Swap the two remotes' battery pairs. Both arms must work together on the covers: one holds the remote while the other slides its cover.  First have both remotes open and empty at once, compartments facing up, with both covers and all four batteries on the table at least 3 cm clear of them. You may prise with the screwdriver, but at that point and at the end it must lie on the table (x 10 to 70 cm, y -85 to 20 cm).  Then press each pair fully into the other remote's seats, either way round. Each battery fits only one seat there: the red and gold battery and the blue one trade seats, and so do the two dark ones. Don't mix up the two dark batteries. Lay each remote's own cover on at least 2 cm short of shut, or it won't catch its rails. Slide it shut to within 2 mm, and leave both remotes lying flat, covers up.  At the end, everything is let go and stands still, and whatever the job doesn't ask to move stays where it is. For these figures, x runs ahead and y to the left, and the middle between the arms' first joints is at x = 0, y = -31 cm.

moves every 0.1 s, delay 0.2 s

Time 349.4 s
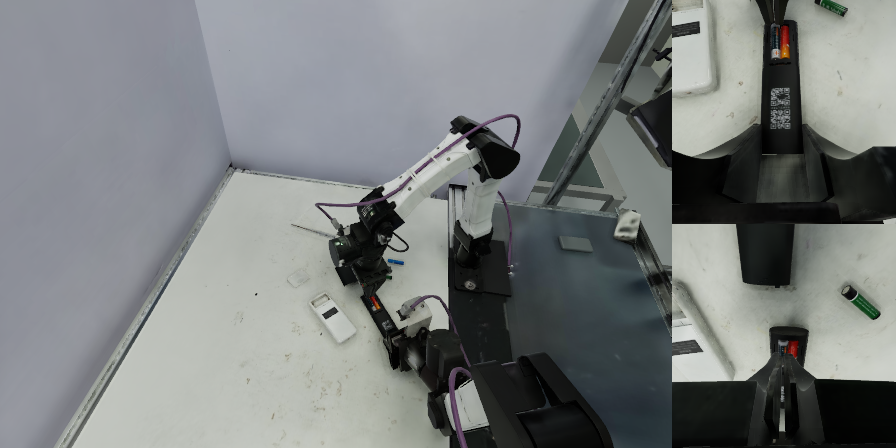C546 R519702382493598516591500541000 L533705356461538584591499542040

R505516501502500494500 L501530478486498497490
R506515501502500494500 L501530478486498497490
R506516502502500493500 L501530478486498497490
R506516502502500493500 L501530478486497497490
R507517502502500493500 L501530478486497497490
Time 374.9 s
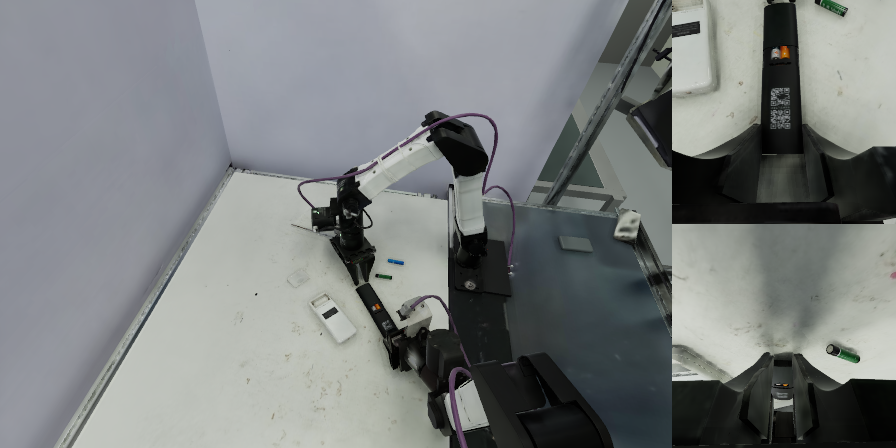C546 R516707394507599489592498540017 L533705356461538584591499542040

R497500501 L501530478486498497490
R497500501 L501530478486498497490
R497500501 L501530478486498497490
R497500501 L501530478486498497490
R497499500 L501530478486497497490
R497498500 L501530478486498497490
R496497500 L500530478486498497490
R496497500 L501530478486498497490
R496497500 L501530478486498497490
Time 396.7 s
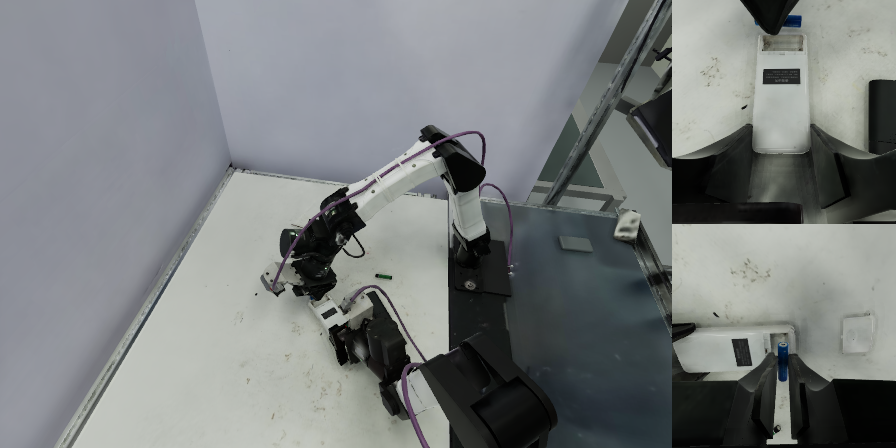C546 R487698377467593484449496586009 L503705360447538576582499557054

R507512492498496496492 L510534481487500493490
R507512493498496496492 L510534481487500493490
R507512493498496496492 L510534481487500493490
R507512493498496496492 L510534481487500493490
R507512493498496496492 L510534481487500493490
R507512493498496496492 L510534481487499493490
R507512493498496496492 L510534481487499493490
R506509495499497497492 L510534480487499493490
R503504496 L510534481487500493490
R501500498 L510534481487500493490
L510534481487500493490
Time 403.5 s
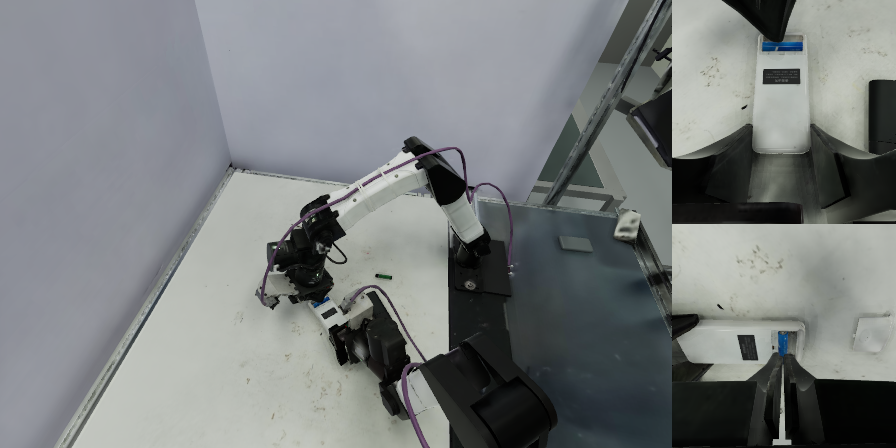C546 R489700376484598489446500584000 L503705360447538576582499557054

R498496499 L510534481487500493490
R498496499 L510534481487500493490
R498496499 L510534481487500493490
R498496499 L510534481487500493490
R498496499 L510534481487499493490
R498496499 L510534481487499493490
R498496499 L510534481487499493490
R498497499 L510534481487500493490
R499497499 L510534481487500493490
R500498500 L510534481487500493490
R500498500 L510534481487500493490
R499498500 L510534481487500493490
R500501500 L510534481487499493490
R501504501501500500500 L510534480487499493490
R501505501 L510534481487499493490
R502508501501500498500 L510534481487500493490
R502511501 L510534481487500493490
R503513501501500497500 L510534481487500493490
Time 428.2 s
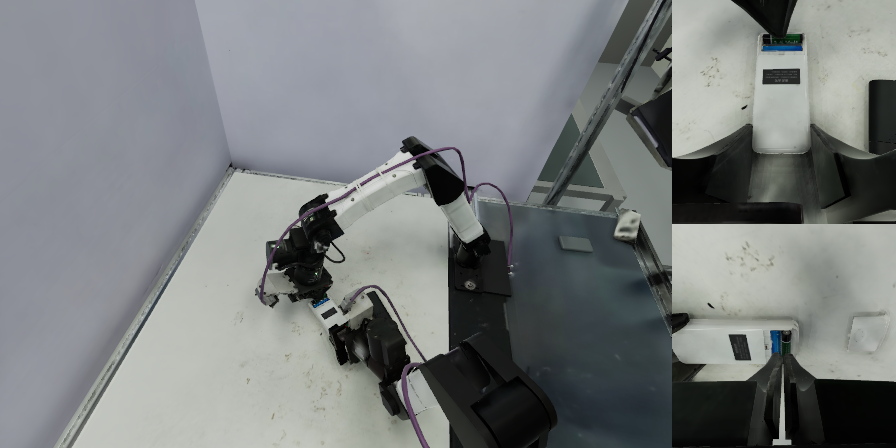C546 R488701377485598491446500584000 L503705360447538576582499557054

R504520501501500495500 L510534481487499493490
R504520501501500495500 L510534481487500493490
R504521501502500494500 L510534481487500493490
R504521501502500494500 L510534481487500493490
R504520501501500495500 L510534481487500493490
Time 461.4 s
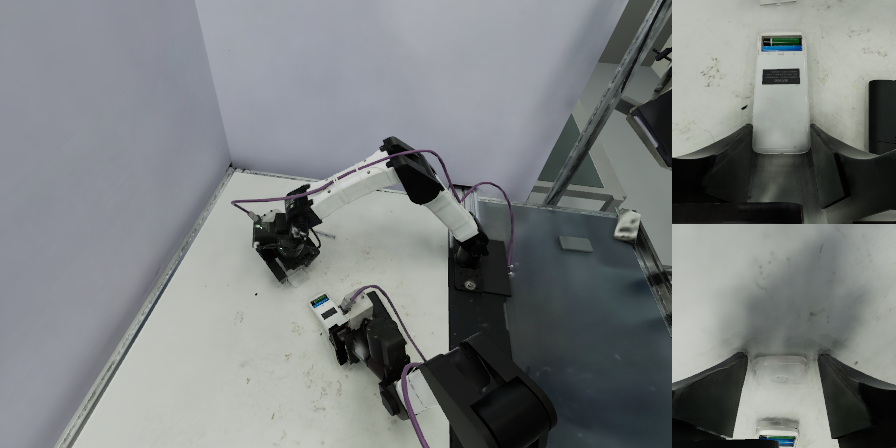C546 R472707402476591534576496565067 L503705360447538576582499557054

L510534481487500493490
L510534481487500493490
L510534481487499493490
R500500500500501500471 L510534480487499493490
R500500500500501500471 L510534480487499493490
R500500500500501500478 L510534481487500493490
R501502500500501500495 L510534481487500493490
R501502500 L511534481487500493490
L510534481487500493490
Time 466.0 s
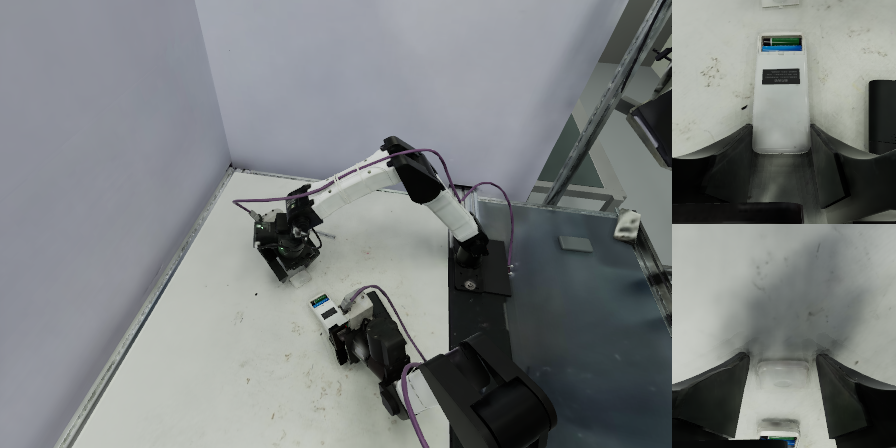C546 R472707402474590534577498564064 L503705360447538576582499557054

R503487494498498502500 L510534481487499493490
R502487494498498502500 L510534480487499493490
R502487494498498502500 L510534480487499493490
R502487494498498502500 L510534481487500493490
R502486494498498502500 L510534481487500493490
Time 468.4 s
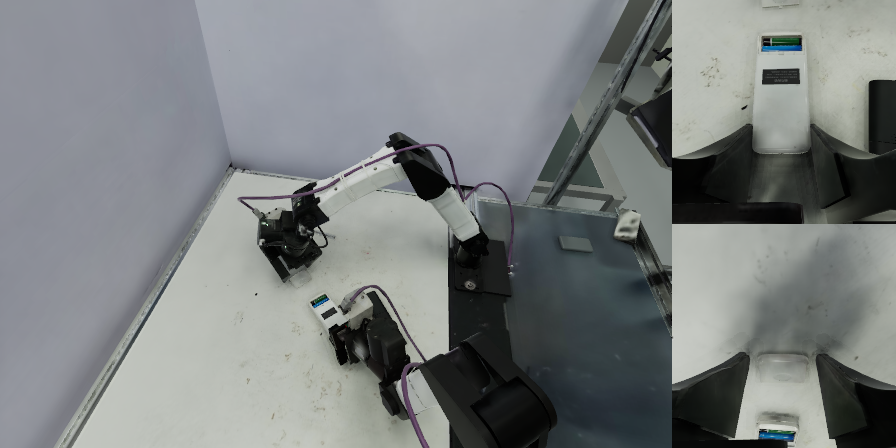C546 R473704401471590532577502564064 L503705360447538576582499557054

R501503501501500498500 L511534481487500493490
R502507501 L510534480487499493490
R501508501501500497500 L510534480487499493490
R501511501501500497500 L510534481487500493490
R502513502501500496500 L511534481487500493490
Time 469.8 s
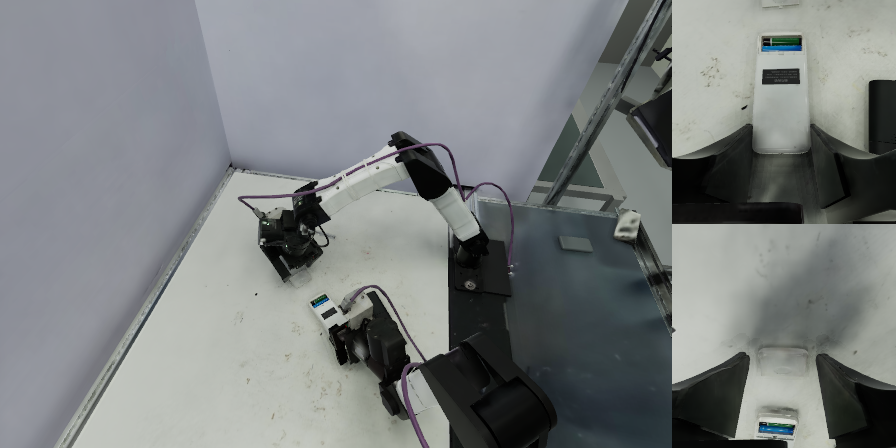C546 R474705400473591532576500565064 L503705360447538576582499557054

R501518502501500496500 L510534481487500493490
R501518502501500496500 L510534481487500493490
R501518502501500496500 L511534481487500493490
R501518502501500496500 L510534480487500493490
R501518502501500496500 L510534481487499493490
R501516502501500496500 L510534480487499493490
R500500500500500500500 L510534480487499493490
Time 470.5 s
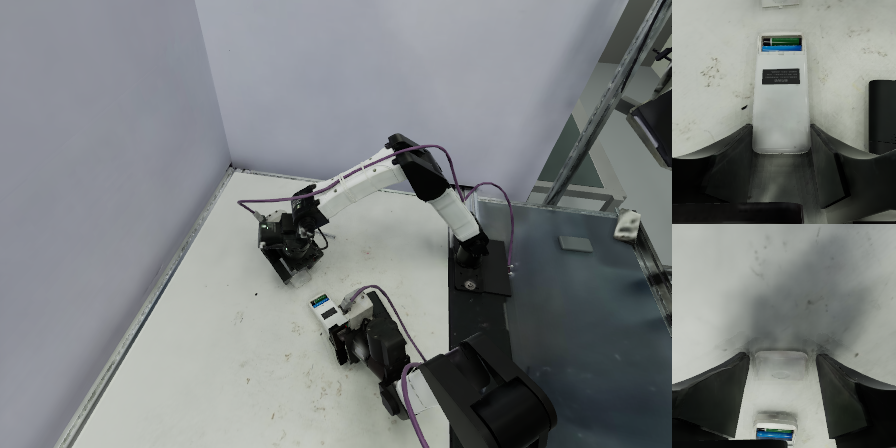C546 R474707400475591532576498565064 L503705360447538576582499557054

L510534481487500493490
L510534481487500493490
L511534481487500493490
R500501501 L510534481487500493490
R500500502 L510534480487499493490
L510534480487499493490
L510534480487499493490
L510534481487500493490
L510534481487500493490
L510534481487500493490
L510534481487499493490
L510534480487499493490
L510534480487499493490
R500500500500500500474 L510534481487500493490
R500500500500500500474 L510534481487500493490
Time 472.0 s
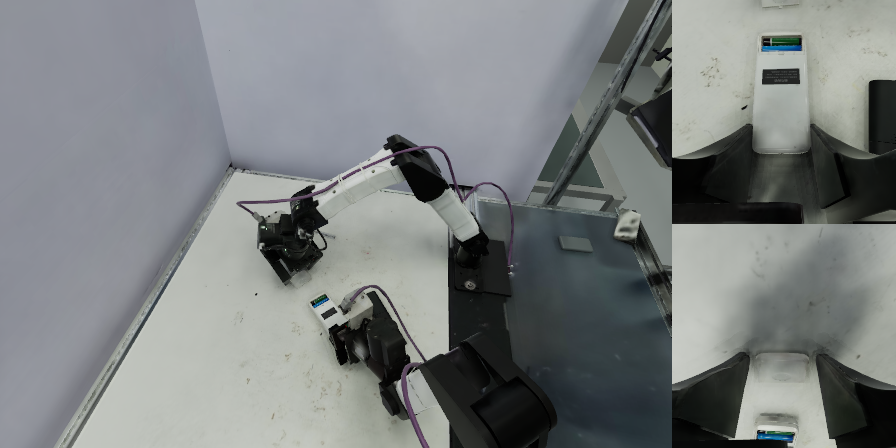C546 R474707400475591532576498565061 L503705360447538576582499557054

R500500500500500500481 L511534481487500493490
R500500500500501500490 L510534480487500493490
R500500500500501500490 L510534480487499493490
R500500500500501500490 L510534480487499493490
L510534480487499493490
L510534481487500493490
L510534481487500493490
L511534481487500493490
L510534481487499493490
L510534480487499493490
L510534480487499493490
L510534481487500493490
R501488498 L510534481487500493490
R503475496499501500490 L511534481487500493490
R506474491497503499490 L510534481487499493490
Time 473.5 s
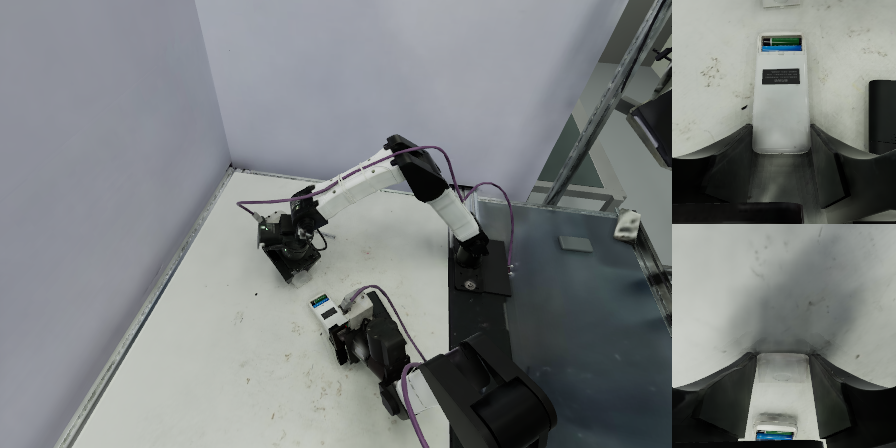C546 R475707400476591532576497565050 L503705360447538576582499557054

R508476485495504499490 L510534480487499493490
R512482480493505499490 L510534481487500493490
R516486475492505499490 L510534481487500493490
R510486480493504500490 L510534481487500493490
R509485481493504501490 L510534481487499493490
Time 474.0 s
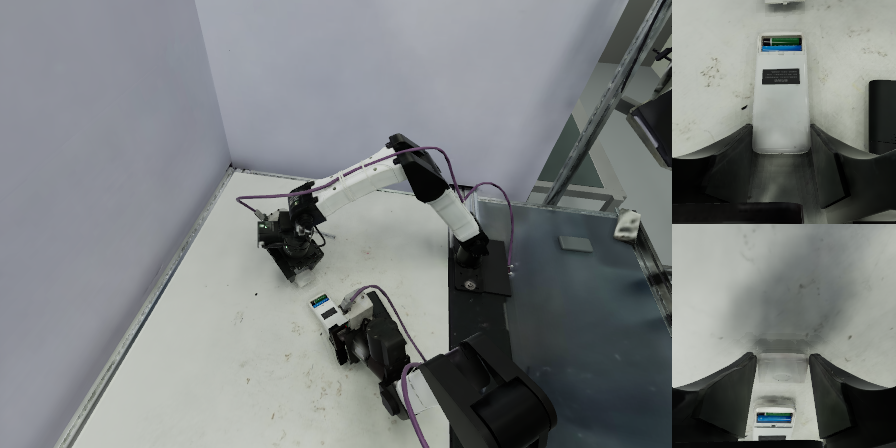C546 R478704396482594530580496560050 L503705360447538576582499557054

R509485484494504501490 L510534480487499493490
R509484484494504502490 L510534480487499493490
R507484485495503502490 L510534481487500493490
R506485487495502502490 L510534481487500493490
R507487489496502502490 L511534481487500493490
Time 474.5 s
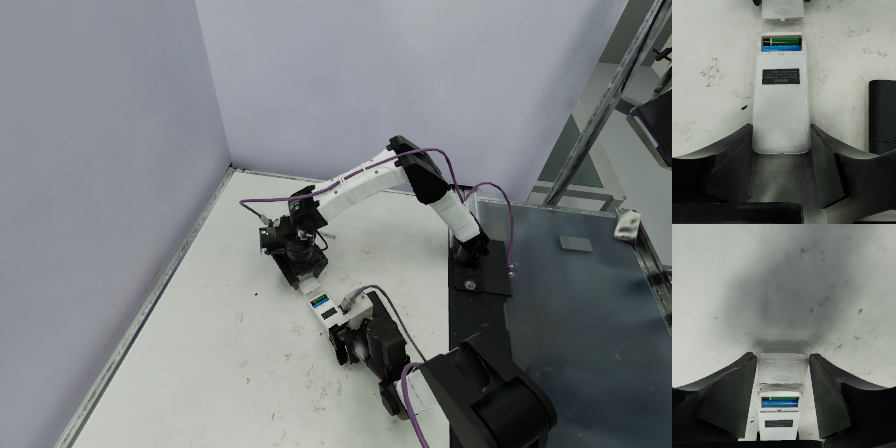C546 R480705392485595526582497557050 L503705360447538576582499557054

R507488489496502502490 L510534480487499493490
R508490489496502502490 L510534480487499493490
R509491488496501502490 L510534481487499493490
R507489490496501502490 L510534481487500493490
R504486492497500503490 L510534481487500493490
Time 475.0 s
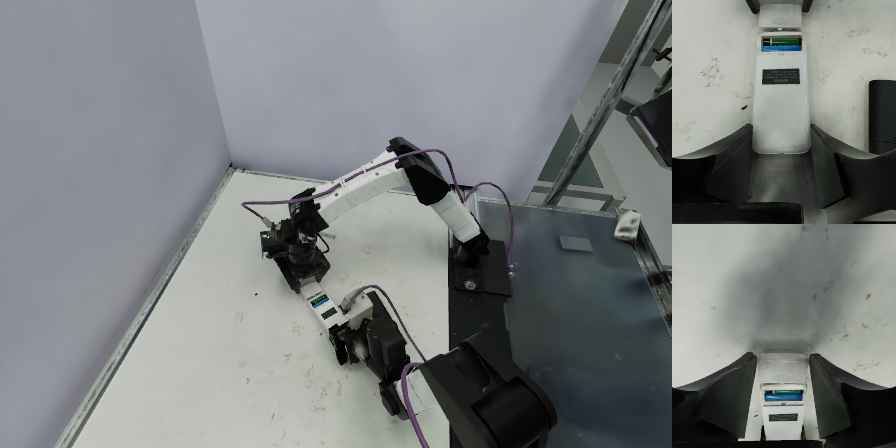C546 R483706390488596525584497554050 L503705360447538576582499557054

R501484493497500504490 L510534481487500493490
R501484493497499504490 L510534481487499493490
R501484493497499504490 L510534480487499493490
R501484493497499504490 L510534480487499493490
R501484493497499504490 L510534481487500493490
R501484493497499504490 L510534481487500493490
R501485493497499504490 L510534481487500493490
R501489494498499503490 L510534481487499493490
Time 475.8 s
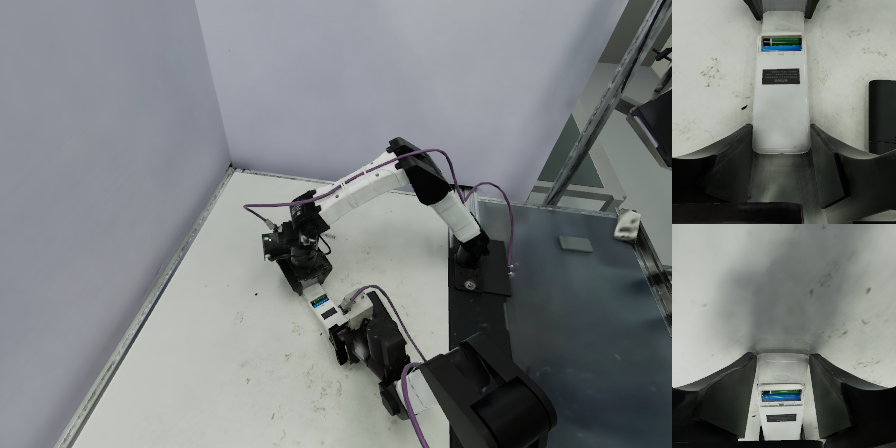C546 R483705390488596524584498554050 L503705360447538576582499557054

R500496498 L510534480487499493490
R501503502 L510534480487499493490
R501505503 L510534481487500493490
R501505503 L510534481487500493490
R501505503 L511534481487500493490
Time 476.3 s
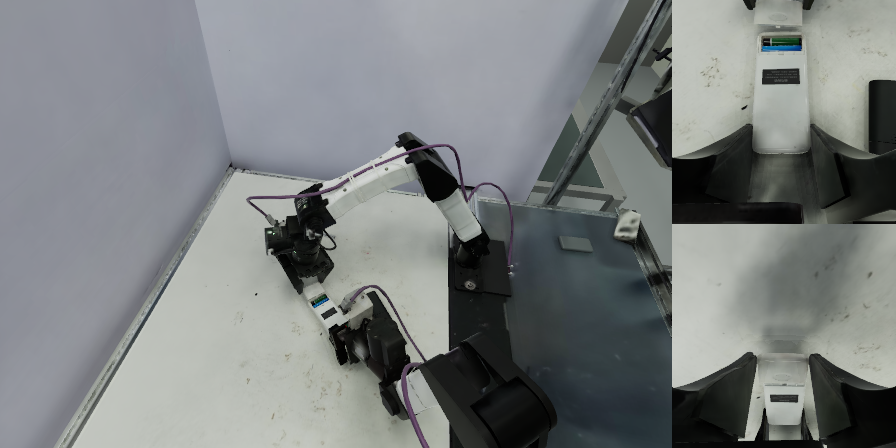C546 R483701387484597521584502555050 L503705360447538576582499557054

R501505503 L510534481487500493490
R501505503 L510534480487499493490
R501505503 L510534480487499493490
R501504503 L510534480487499493490
R500504503 L510534481487500493490
R500504503 L510534481487500493490
R499503503 L511534481487500493490
R499503503 L510534480487499493490
R499503503 L510534480487499493490
R499503503 L510534480487500493490
R498504503501499499490 L510534481487500493490
R498505503501497498490 L511534481487500493490
R498504503501497498490 L510534480487499493490
R498504503 L510534480487499493490
R497504502 L510534480487499493490
R497504502 L511534481487500493490
R496504502 L510534481487500493490
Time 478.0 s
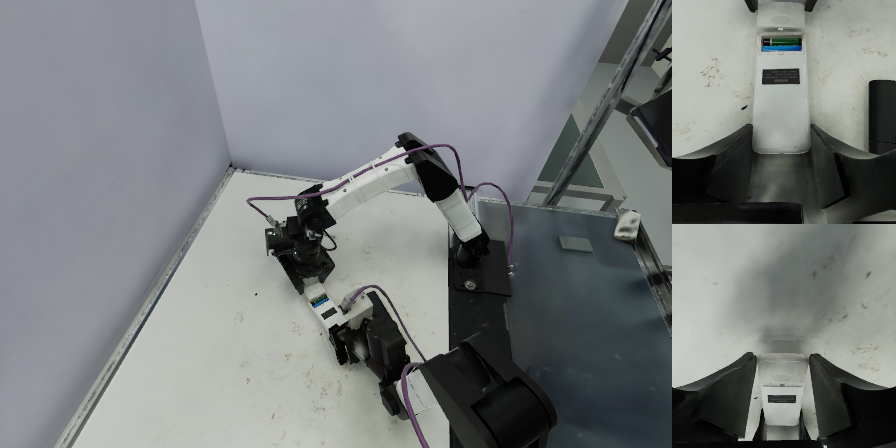C546 R484702388485597521583501555050 L503705360447538576582499557054

R496504502 L510534481487500493490
R496504502 L510534480487500493490
R496504502 L510534480487499493490
R496504502 L510534480487499493490
R496504502 L510534480487499493490
R496504502 L510534481487500493490
R497504501 L510534481487500493490
R498502501 L511534481487500493490
L510534480487499493490
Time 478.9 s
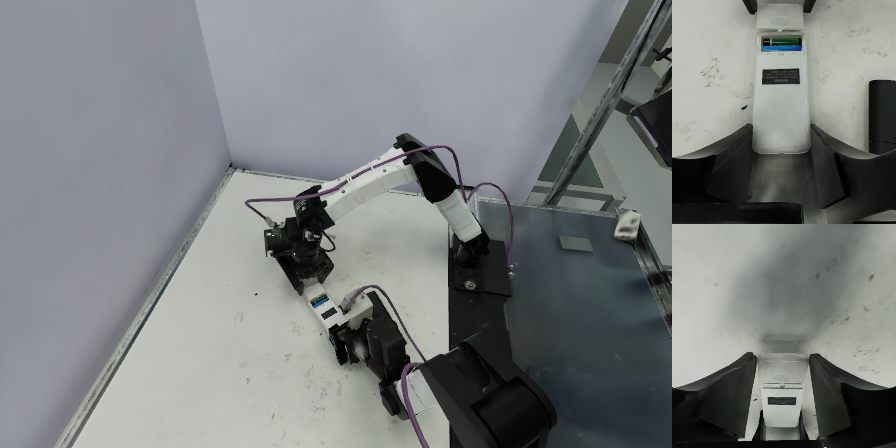C546 R483703388486597521582500557050 L503705360447538576582499557054

L510534480487499493490
L510534481487499493490
R498499500 L511534481487500493490
L510534481487500493490
L510534481487500493490
L510534481487500493490
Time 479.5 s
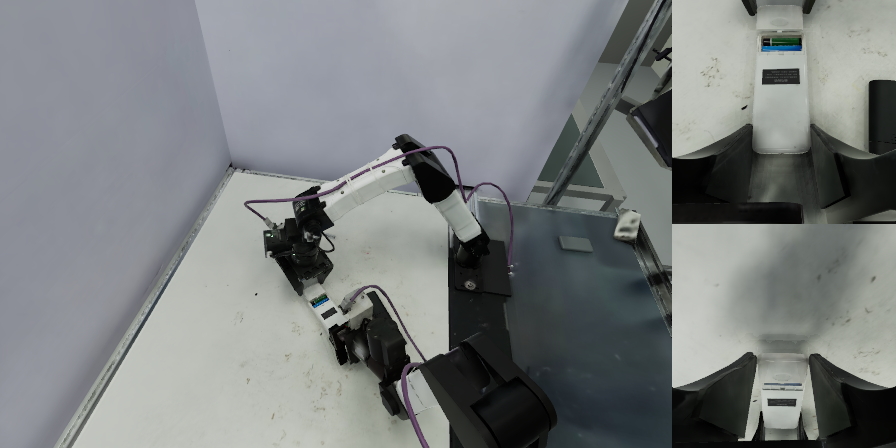C546 R483703387485597521582500557050 L503705360447538576582499557054

L510534480487499493490
R501502501 L510534480487499493490
R501503501 L510534480487499493490
R502504501501501499490 L510534481487500493490
R502506501 L510534481487500493490
R503507502 L510534481487500493490
R503507502501501498490 L510534481487499493490
R503505502 L510534480487499493490
R503505502 L510534480487499493490
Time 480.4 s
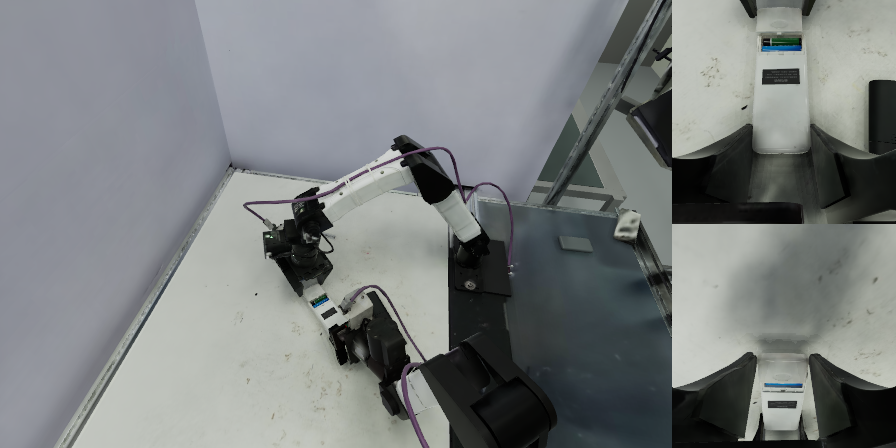C546 R483703388486597521582499557050 L503705360447538576582499557054

R502504502 L511534481487500493490
R502502502 L510534481487500493490
R502502501 L510534481487500493490
R502502502 L510534481487500493490
R502502501 L510534480487499493490
R502501501 L510534480487499493490
R502502502 L510534480487499493490
R502502502 L510534481487500493490
R502502501 L510534481487500493490
R502502501 L511534481487500493490
R502502501 L510534480487499493490
R502502502 L510534480487499493490
R502502502 L510534480487499493490
R502502502 L510534481487500493490
R502502502 L511534481487500493490
R502502502 L511534481487500493490
R502502501 L510534481487500493490
R502502501 L510534480487499493490
R502502501 L510534480487499493490
R502501501 L510534480487499493490
R502501502 L510534481487500493490
R502501502 L510534481487500493490
R502501501 L511534481487500493490
R502502502 L510534481487499493490
R502502502 L510534480487499493490
R503502502 L510534481487500493490
R503502502 L510534481487500493490
R502502502 L511534481487500493490
R503502502 L510534480487499493490
R503502502 L510534480487499493490
R502502502 L510534480487499493490
R502502502 L510534481487500493490
R503502502 L511534481487500493490
R502502502 L511534481487500493490
R503502502 L510534481487500493490
R502502502 L510534481487499493490
R502502502 L510534480487499493490
R502502502 L510534480487499493490
R503502502 L511534481487500493490
R502502502 L510534481487500493490
R502502502 L510534481487500493490
R502502502 L511534481487500493490
R503502502 L510534480487499493490
R502502502 L510534480487499493490
R502502502 L510534480487499493490
R501501502 L510534481487500493490
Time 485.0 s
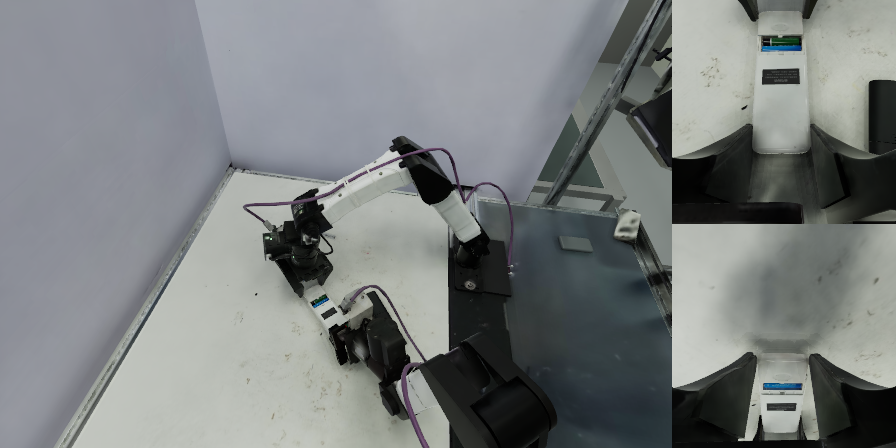C546 R484705388487597522582498557050 L503705360447538576582499557054

R501501502 L510534481487500493490
R501501501 L510534481487500493490
R501501502 L510534480487499493490
R501501501 L510534480487499493490
R504501498 L510534480487499493490
R506501495 L511534481487500493490
R507500492 L510534481487500493490
R508499491 L511534481487500493490
R510499488 L510534481487500493490
R513499484499499499490 L510534480487499493490
R516499481498497497490 L510534480487499493490
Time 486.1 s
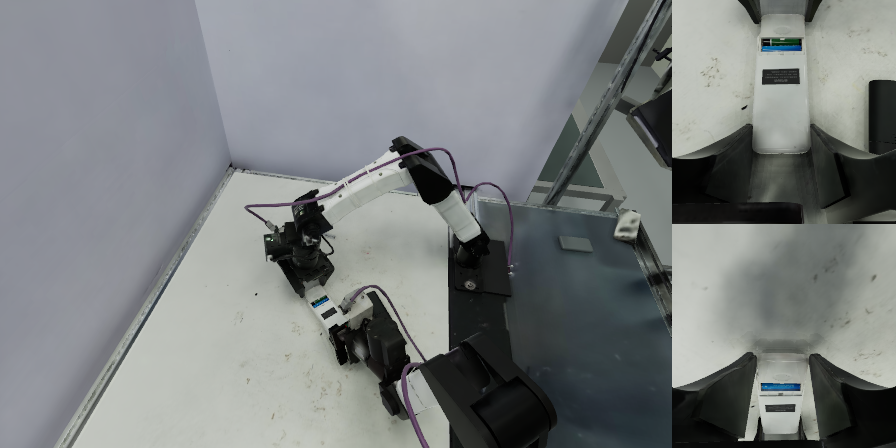C546 R485705387488597522584498555050 L503705360447538576582499557054

R518500478496496496490 L510534480487499493490
R521500477494496494490 L510534481487500493490
R524500475493496492490 L510534481487500493490
R526500474492496491490 L510534481487500493490
R529500472491495490490 L510534480487499493490
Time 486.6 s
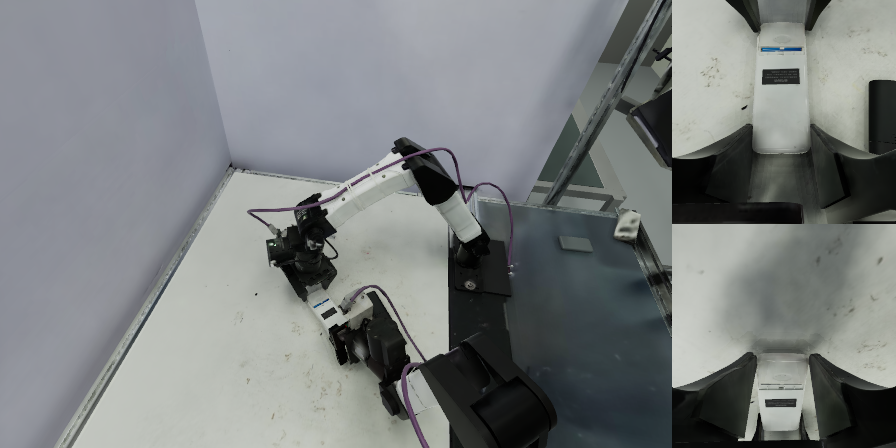C546 R486705385488597522583498556050 L503705360447538576582499557054

R532500469490495489490 L510534480487499493490
R534500466489494488490 L510534480487499493490
R536501466488494487490 L511534481487500493490
R534501469489495487490 L510534481487500493490
R536501467488494486490 L510534481487500493490
R538501465487494486490 L510534481487500493490
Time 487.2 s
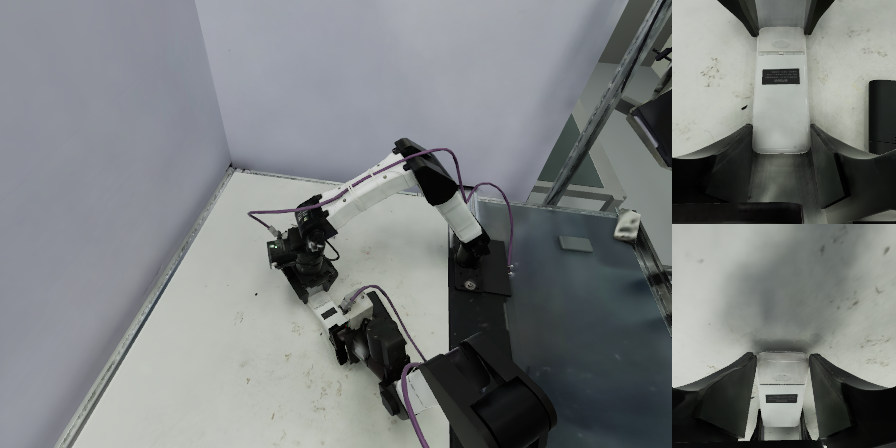C546 R487705383488597521583498556050 L503705360447538576582499557054

R540501463487493485490 L510534480487499493490
R542501461486493484490 L510534480487499493490
R542501461486493484490 L510534480487499493490
R542501461486493484490 L510534481487500493490
R542501461486493484490 L510534481487500493490
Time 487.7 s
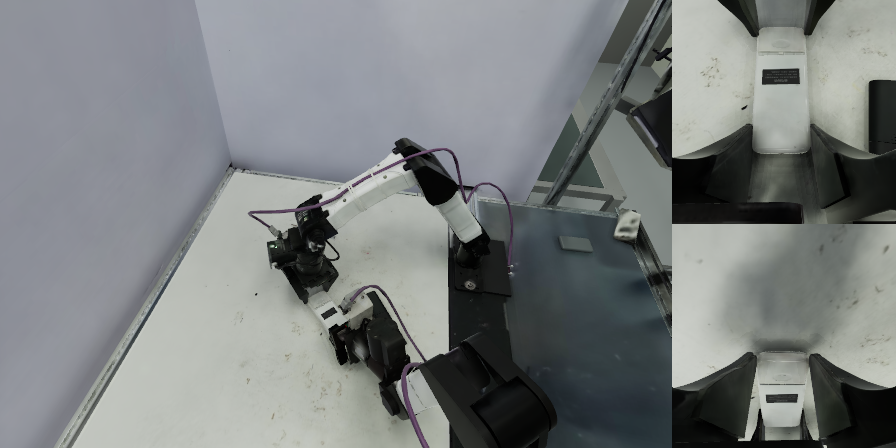C546 R487705383488597521583498556050 L503705360447538576582499557054

R542501462486493484490 L510534481487500493490
R542501462486493484490 L510534480487499493490
R542501462486493484490 L510534480487499493490
R542501462486493484490 L510534480487499493490
R541501461486493484490 L510534481487500493490
R536501467488494486490 L510534481487500493490
R531500473490494488490 L511534481487500493490
R526500478492495491490 L510534480487499493490
R521499484494496493490 L510534480487499493490
R517499488496497494490 L510534480487499493490
R513499491497497495490 L510534481487500493490
R511498494498497496490 L511534481487500493490
R511498494498497497490 L510534481487500493490
R509498495498498497490 L510534480487499493490
R507498497499498498490 L510534480487499493490
R505498499500498499490 L510534480487499493490
R503497501500499500490 L510534481487500493490
R500497503501499500490 L510534481487500493490
R501497503 L510534481487500493490
R501497502 L510534480487499493490
R501497502 L510534480487499493490
R501497502 L510534480487499493490
R501497501 L510534481487500493490
R501497502 L511534481487500493490
R501497502 L511534481487500493490
R501497501 L510534480487499493490
R501497501 L510534480487499493490
R501497502 L510534481487500493490
R501497501 L511534481487500493490
R501497501 L510534481487500493490
R501497501 L510534480487499493490
R501497501 L510534480487499493490
R501497502 L510534480487499493490
R501497501 L510534481487500493490
R501497501 L510534481487500493490
R501497502 L510534481487500493490
R501497501 L510534480487499493490
R501497501 L510534480487499493490
R501497501 L510534480487499493490
R501497501 L511534481487500493490
R501497501 L511534481487500493490
R501497501 L510534481487500493490
R501497501 L510534481487500493490
R501497501 L510534480487499493490
R501498501501499500514 L510534480487499493490
R502498501501499500510 L510534480487499493490
R502498499500500500507 L510534481487500493490
R500498498 L510534481487500493490
R499498498 L511534481487500493490
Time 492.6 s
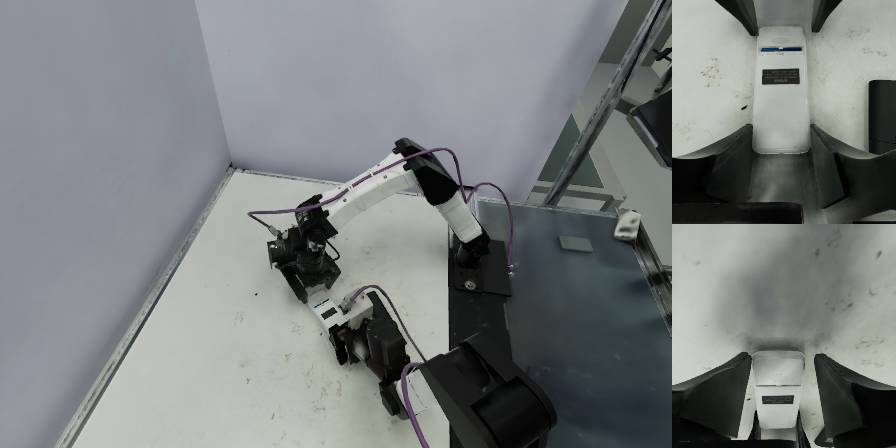C546 R487705385488597523582496557060 L503705360447538576582499557054

R498498498 L510534480487499493490
R497499498 L510534480487499493490
R496500499 L510534480487499493490
R496500498 L511534481487500493490
R496500498 L510534481487500493490
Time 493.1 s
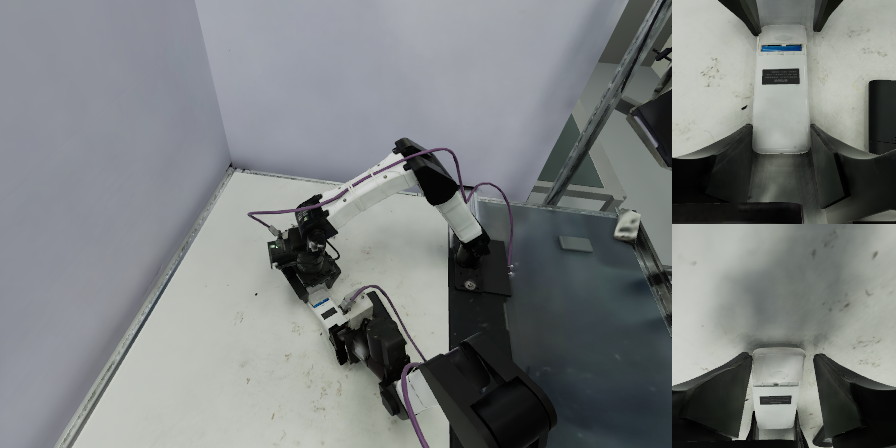C546 R487705385489597523582496557059 L503705360447538576582499557054

R496500498498501502500 L510534481487500493490
R495500498498501502500 L510534481487499493490
R495500498498502502500 L510534481487499493490
R495500498498502502500 L510534480487499493490
R496500498498502502500 L510534480487500493490
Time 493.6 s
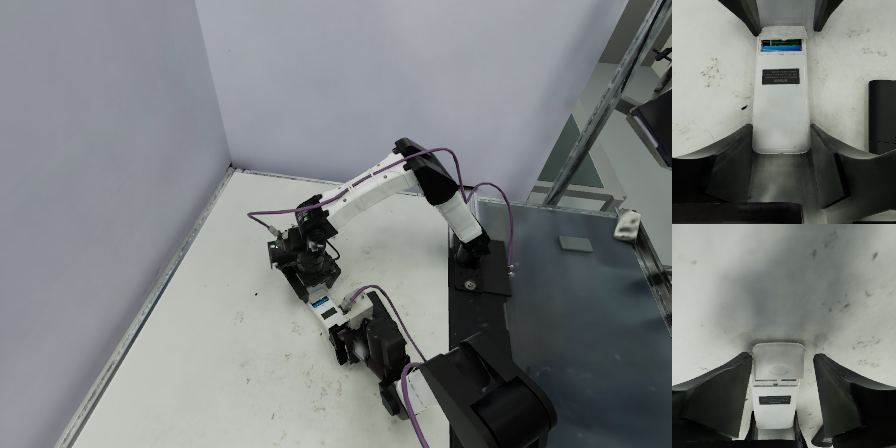C546 R488705385489597523581495558059 L503705360447538576582499557054

R495500498498502502500 L510534480487500493490
R495500498498502502500 L511534481487500493490
R495500498498502502500 L510534480487499493490
R495500498498502502500 L510534480487499493490
R495500498498502502500 L510534480487499493490
R496500498498502502500 L510534481487500493490
R496500498498502502500 L510534481487500493490
R496500498498502502500 L510534481487500493490
R496500497 L510534480487499493490
R497500497 L510534480487499493490
R497500497 L510534480487499493490
R497500497 L510534481487500493490
R497500497 L511534481487500493490
R497500497 L510534481487500493490
R497500497 L510534480487499493490
R497500497 L510534480487499493490
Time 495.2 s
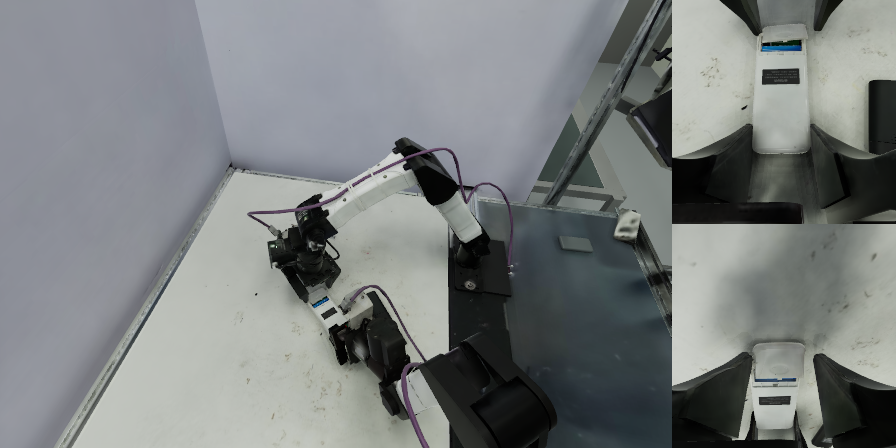C546 R487705385489597524582496557059 L503705360447538576582499557054

R498500498 L510534480487499493490
R498500498 L510534481487500493490
R499500498 L510534480487500493490
R499499498499500501511 L510534481487500493490
R499498498499500501511 L510534480487499493490
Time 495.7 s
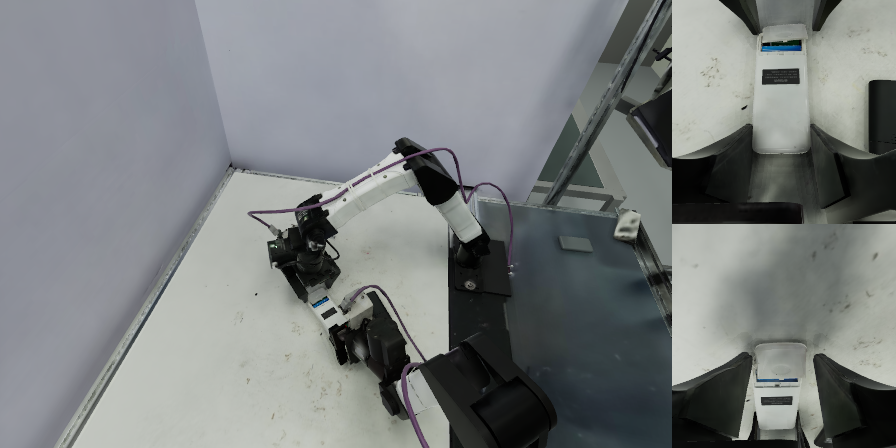C546 R487705385488597523582496557059 L503705360447538576582499557054

R497499499492499497511 L510534480487499493490
R496499499486497494500 L510534480487499493490
R494499499480496491505 L511534481487500493490
R492501498477494490500 L511534481487500493490
R498504493482493490500 L510534481487500493490
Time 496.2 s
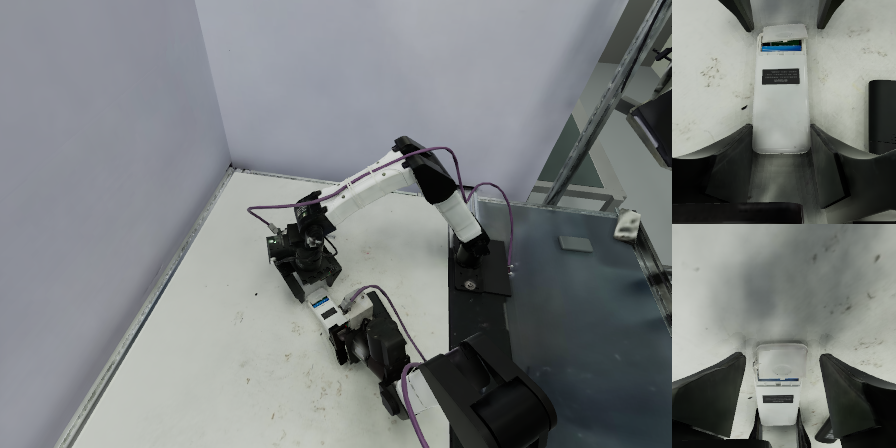C546 R484703387490599513583501555073 L503705360447538576582499557054

R505506490487493492500 L510534480487499493490
R508503488492494494500 L510534481487499493490
R506501488495495496500 L510534480487499493490
R505501491496496497500 L510534481487500493490
R504501492497496497500 L510534481487500493490
